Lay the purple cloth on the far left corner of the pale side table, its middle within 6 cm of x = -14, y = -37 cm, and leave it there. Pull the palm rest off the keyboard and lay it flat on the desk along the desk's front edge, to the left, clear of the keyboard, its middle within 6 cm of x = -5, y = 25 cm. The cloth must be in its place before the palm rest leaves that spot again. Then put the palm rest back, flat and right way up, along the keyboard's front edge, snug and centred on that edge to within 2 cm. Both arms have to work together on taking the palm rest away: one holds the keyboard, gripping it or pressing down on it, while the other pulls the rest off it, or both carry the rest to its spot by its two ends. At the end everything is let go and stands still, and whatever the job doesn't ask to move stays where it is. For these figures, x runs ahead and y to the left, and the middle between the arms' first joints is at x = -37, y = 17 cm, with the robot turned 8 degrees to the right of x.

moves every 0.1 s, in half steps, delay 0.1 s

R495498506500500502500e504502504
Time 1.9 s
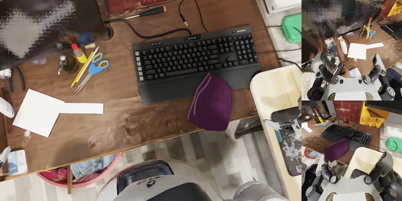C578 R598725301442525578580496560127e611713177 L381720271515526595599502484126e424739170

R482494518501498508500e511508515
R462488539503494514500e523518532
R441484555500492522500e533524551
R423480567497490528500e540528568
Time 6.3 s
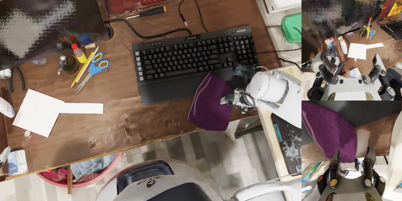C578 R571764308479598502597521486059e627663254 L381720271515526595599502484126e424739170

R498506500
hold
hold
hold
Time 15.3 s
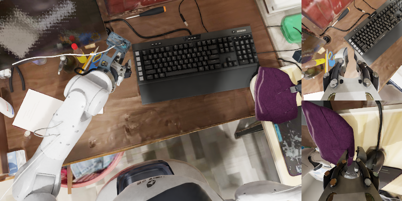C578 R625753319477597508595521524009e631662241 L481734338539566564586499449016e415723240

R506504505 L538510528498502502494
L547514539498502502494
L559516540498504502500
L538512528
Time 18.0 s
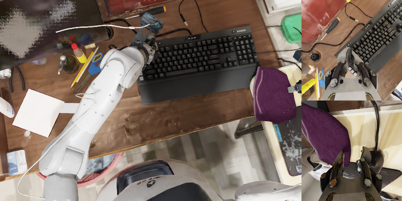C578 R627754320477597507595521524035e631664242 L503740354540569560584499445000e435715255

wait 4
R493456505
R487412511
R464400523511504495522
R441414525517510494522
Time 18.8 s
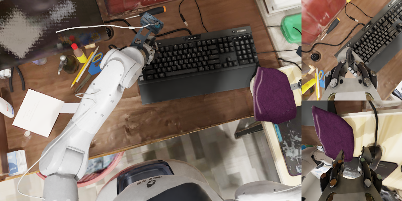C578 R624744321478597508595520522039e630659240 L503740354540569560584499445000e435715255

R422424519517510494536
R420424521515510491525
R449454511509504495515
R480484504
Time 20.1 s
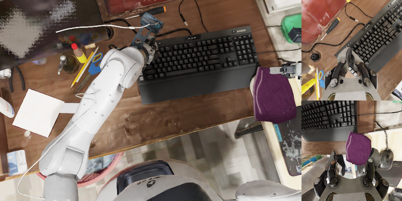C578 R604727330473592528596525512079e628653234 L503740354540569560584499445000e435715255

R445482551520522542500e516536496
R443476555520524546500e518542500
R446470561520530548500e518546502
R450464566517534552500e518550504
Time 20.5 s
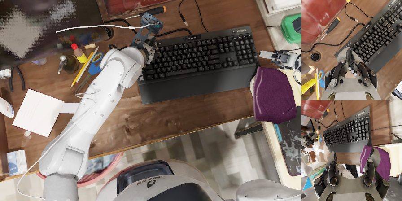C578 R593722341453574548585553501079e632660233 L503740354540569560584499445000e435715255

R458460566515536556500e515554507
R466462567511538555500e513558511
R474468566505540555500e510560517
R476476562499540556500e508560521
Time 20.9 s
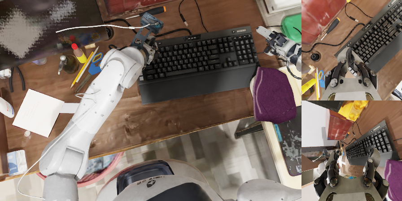C578 R586714355446548569556582487079e635671235 L503740354540569560584499445000e435715255

R479488556493540554500e504558526
R475504550487538551500e499558530
R468518541479536548500e497556536
R457534530472532544500e492552539
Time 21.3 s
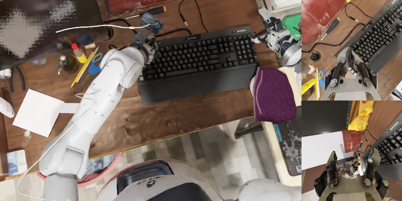C578 R582714366454534582514594469079e635683241 L503740354540569560584499445000e435715255

R442544517466526539500e488548545
R427552503461520534500e483542549
R415556490457514528500e479536550
R404556475456506520500e475532552
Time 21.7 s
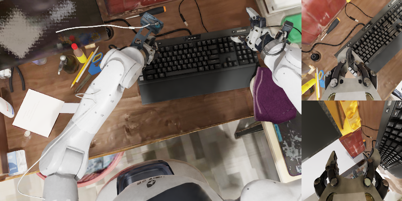C578 R571724369461545580481581445079e632692250 L503740354540569560584499445000e435715255

R395556460455500514500e473526554
R391550446455494508500e471518554
R392542432458488502500e469512553
R399532424460484498500e469506551
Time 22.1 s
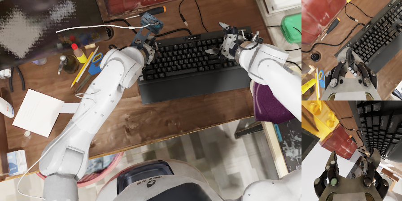C578 R551736359456566561474556421079e627697260 L503740354540569560584499445000e435715255

R407526417463482492500e467502549
R420520414467480489500e467498547
R432512415471476487500e468494543
R445508419473476483500e468490539
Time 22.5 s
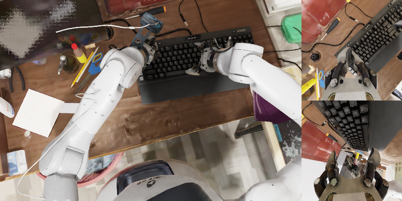C578 R534742341455583534488532406079e621697270 L503740354540569560584499445000e435715255

R457504426477476484500e471488535
R466500433483478484500e473488530
R477498442487480485500e478488524
R483496450489482487500e480488520
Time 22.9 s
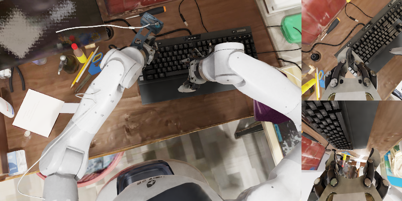C578 R526743326462591513507517402079e615695276 L503740354540569560584499445000e435715255

R489498463491486489500e484490517
R492498475495490491500e487492513
R495498486496494496500e493496507
R497498494e498498502
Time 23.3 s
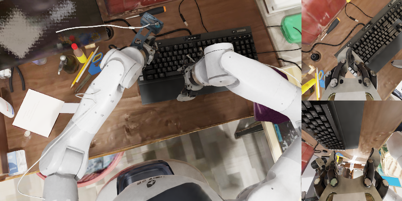C578 R524742319468594505516511402079e612694279 L503740354540569560584499445000e435715255

hold
hold
Re500492500
Re502486500
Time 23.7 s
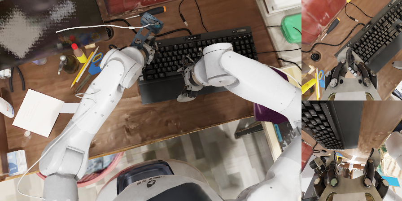C578 R524742319468595504517510402079e611695280 L503740354540569560584499445000e435715255

Re502486500
Re502486500
Re502484500
Re502484500
R488528501 L508528501
R478554502 L514558501
R474564498 L514574495
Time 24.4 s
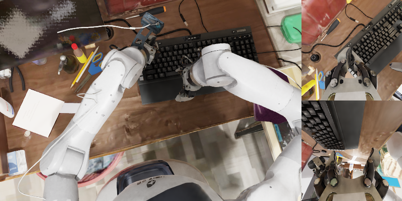C578 R522745319468594505517511402079e611696280 L504743355540568561584499445000e436716255

R486540497 L509550495
R490534497e495496506 L504534496
R490534503e495496506 L502530498
R492534501 L500534498
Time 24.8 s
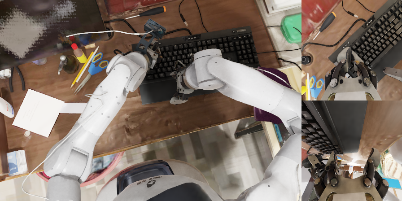C578 R519754319467594504517510402079e608699281 L505752354540569560584499445000e438719253

R492528501 L500528498
R494522499 L502520498
R498518500 L500512498
R498516502 L500506498
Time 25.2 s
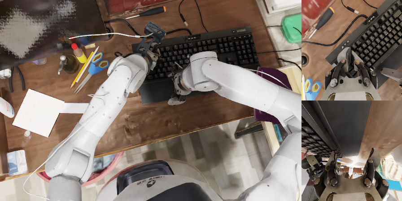C578 R518759320468595504517510402079e607700282 L505756354540569560584499445000e438720253

R500516500 L500504498
R500514500 L500504498
R500514500 L500504498
R500514500
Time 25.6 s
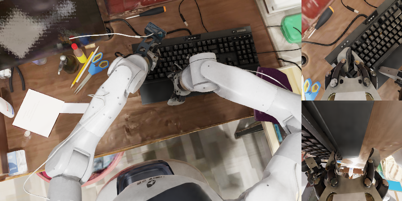C578 R518762320468595504517510402079e607701282 L505756354540569560584499445000e439720253

R500512500
R500508500
hold
hold
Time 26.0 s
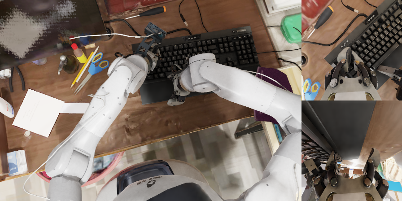C578 R518763320468595504517510402079e607701282 L506757354540569560584499445000e439720253

hold
L500506500
L500510500
L500510498
L500510498
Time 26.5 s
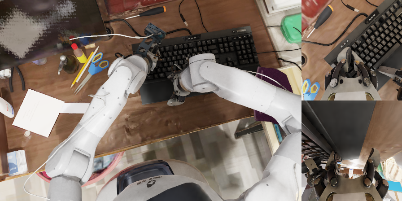C578 R517764320468595504517510402079e607701282 L505757354540569560584499445000e439720252

L500514498
L500500500
L500500500500500500500
hold
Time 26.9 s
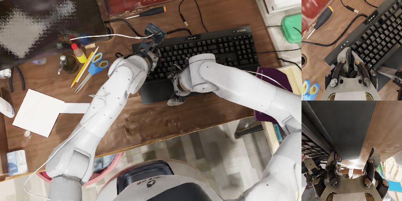C578 R517764320468595504517510402079e607701282 L506757355540568561584499445000e439720252

hold
hold
L498506500
L498510500
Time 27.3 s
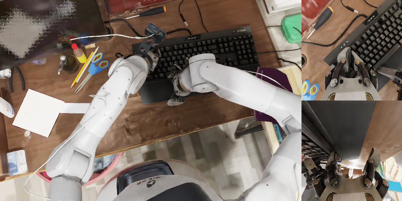C578 R517764320468595504517510402079e607701282 L506757355541568561584499445000e439720252

L498514498
L498516496
L496520496
L497524494
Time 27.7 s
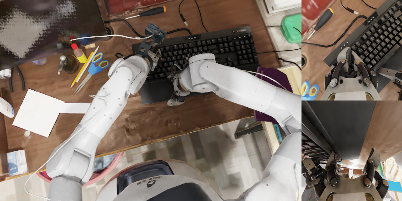C578 R517764320468595504517510402079e607701282 L506757355541567562584499445000e439721252

L497524494
L495524493
L495524491
L495524491
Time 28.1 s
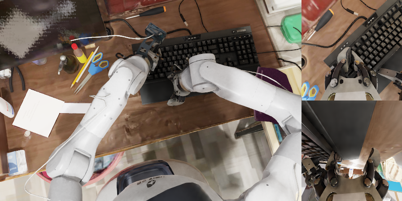C578 R517764320468595504517510402079e607701282 L507757355542566562584499445000e439721252

L495524491
L495524491
L495524491
L495524491
L495528491
L495530491
L495530491494500503500
L493530491494500503500
L493530491494500503500
L493530491494500503500
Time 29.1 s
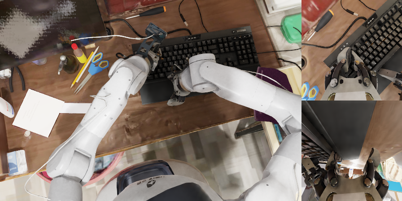C578 R517764320468595504517510402079e607701282 L507757356542566563583499445000e439721252

L493530489494498503500
L491530489494498503500
L491530489494500503500
L491530489494500503500
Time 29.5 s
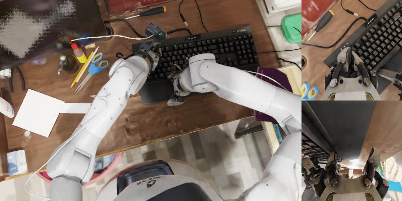C578 R517764320468595504517510402079e607701282 L507757356542566563583500445000e439721252

L491530489494500503500
R500500498 L491530489494500503500
R500502498 L491530489494500503500
R500508498 L491530489494498503500
R500510498 L491530489494498503500
R500508498 L491530489494500503500
R500508498 L491530489494500503500
R500510500 L491530489494500503500
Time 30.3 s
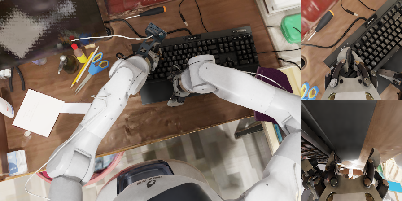C578 R517765320468595504517510402079e607702282 L507757356542566563583500445000e439721252

R500500500 L491530489494500503500
L491530489494500503500
L491530489494500503500
L491530489494498503500
R500504498 L491532489492498503500
R500506496 L491536489492500503500
R501508494 L491536489494500503500
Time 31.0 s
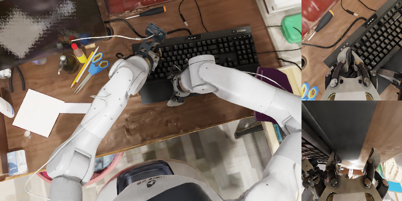C578 R517765320468595504517510402079e607702282 L507757356542565563583500445000e439721252

R501510492 L491534489494498503500
R503514488 L491534489492498503500
R504516482 L491534489492500503500
R504520478 L491536489492500503500
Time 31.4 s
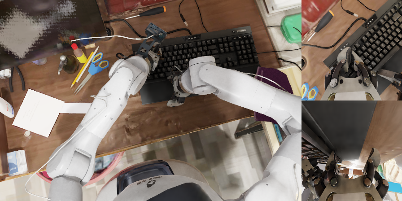C578 R517765319467594506517512402080e607702282 L507757356542565563583499445000e439721252

R504522474 L491536489491498505500
R507524472 L489534489491498505500
R507526469494498497500 L489534487491500505500
R507528465494498497500 L489534487492500503500
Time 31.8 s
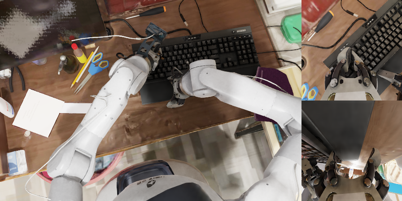C578 R517766319466594508516514402083e608702281 L507757356542565563584499445000e439721252

R510528463492496497500 L489536487492500503500
R510528463490496495506 L489534487491500505500
R510530461490496495500 L489534489491498505500
R510532459490496495500 L489536489492498503500
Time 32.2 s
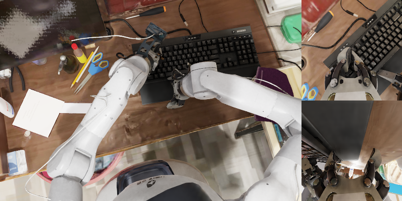C578 R517766319466593509515515402084e609702280 L507757356542565563583499445000e439721252

R510532459490496495500 L489536487492500503500
R510534455488496495500 L489534487493500505500
R511536451488496495500 L489534489493498505500
R510536453488496495500 L489536489492498503500
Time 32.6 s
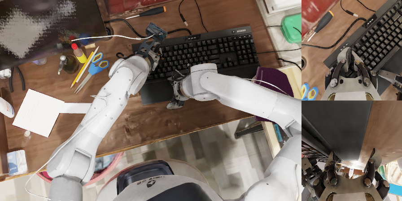C578 R517766318465593511515517402085e609703280 L507757356542565563583500445000e439721252

R510534453486494495500 L489536487492500503500
R510534455486494495500 L489534487492500503500
R510534455486494495500 L489534489492498503500
R510534455486494495500 L489534489492498503500
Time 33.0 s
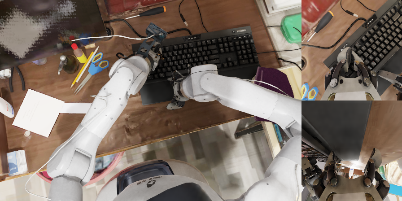C578 R517766318465593511515517403085e610703279 L507757356542565563583499445000e439721252

R510534455486494495500 L489536489492498503500
R510534455486496495500 L489536489492498503500
R510534455486496495500 L489534489492498503500
R510534455486496495500 L489534489492498503500
R510536453487494493500 L489534489492500503500
R511538451487494493500 L489534487492500503500
R513540447486496495500 L489536489491498505500
R513542445486496495500 L489534489491498505500
R511542449486494495500 L489534487491498505500
R511540451487494493500 L489534487493500505500
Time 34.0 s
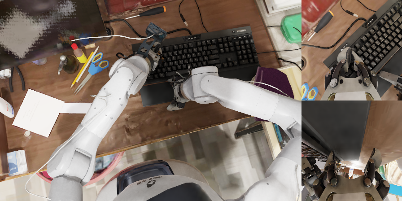C578 R517767317465593512514518403085e610703279 L507757356542565563583499445000e439721252

R513540451485494493500 L489534487494500503500
R513540451485494493500 L489534489492500503500
R511540451485494493500 L489534489492498503500
R510540453485496493500 L489534489491498505500
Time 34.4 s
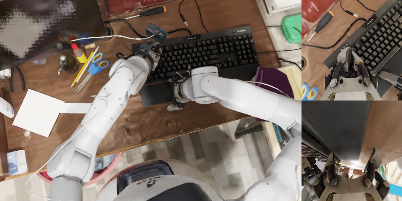C578 R517767317465593512514518403086e610703279 L507757356542565563583499445000e439721252

R510540453485496493500 L489534487491498505500
R510540453484494495500 L489534487491500505500
R500500500500500500500 L489534489492500503500
L489534489492500503500
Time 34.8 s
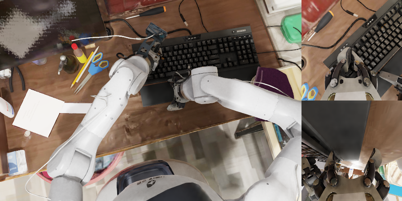C578 R517767317465593512515518403085e610703279 L507757356542565563583499445000e439721252

R501506494 L489534487491498505500
R501506492 L489534487493498505500
R501506490 L489534487493500505500
R501506490 L489534487492500503500
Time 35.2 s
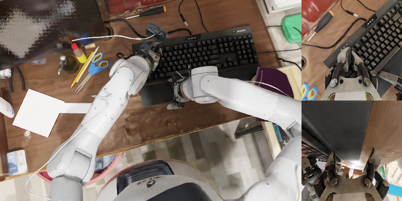C578 R517766317465593512514518403082e610703279 L507757356542565563584500445000e439721252

R501508490 L489534489492500503500
R501506492 L489534489492498503500
R501504494 L489534489492498503500
R516484498496498498500 L489534487492498503500
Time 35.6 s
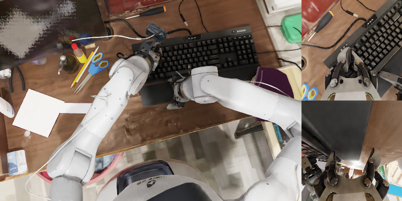C578 R517766317465593512514518403081e611702279 L507757356542565563583500445000e439721252

R534466499494498497500 L489534487492500503500
R555472513494498497500 L489534489492500503500
R567484518494498497514 L489536489492500503500
R577494519492500497500 L489536489491498505500
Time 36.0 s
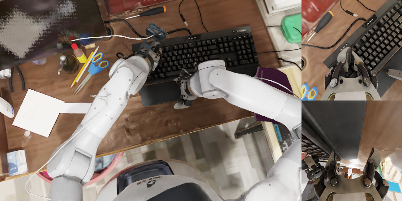C578 R525763317466594506517513402082e614700277 L507757356542565563583499445000e439721252

R547494514496502500495 L487534489491498505500
R543496514498502498488 L487534487491498505500
R545496510496498498491 L489536487491500505500
R551496515494500497500 L489536487491500505500
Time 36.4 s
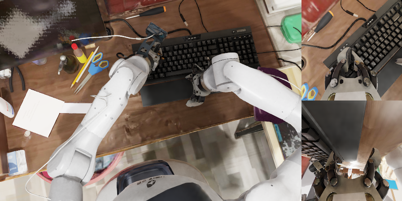C578 R535762319468595502519508402081e618698273 L507757356542565563583499445000e439721252

R541496512 L487534489491500505500
R535496511 L487534489491498505500
R523496508498500500500 L487536487492498503500
R517502508 L487534487494498503500
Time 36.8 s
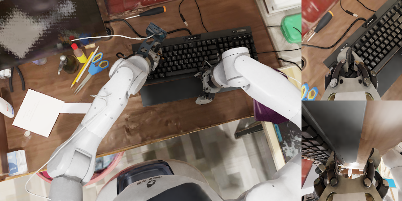C578 R543762321469595499519505402080e620697270 L507757356542565563583499445000e439721252

R513506507 L487534487493498505500
R512508503 L489536487491500505500
R512506503 L489536489491500505500
R512506503 L487536489491500505500
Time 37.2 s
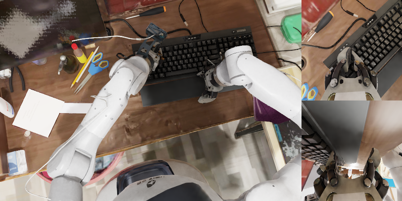C578 R545763322469595499519505402080e621697269 L507757356542565563583500445000e439721252

R512508503 L487534489491498505500
R512508503 L487534489492498503500
R510504501 L487536489492498503500
R506502501e502488500 L487536489491498505500
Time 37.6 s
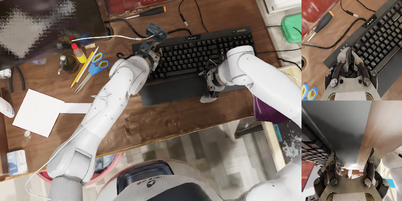C578 R547764323469595499519505402080e621697269 L508757356542565563583500445000e439721252

Re502488502 L487534489491498505500
R504500500 L487534489492498503500
R504500500 L487536487492500503500
L487536489491500505500
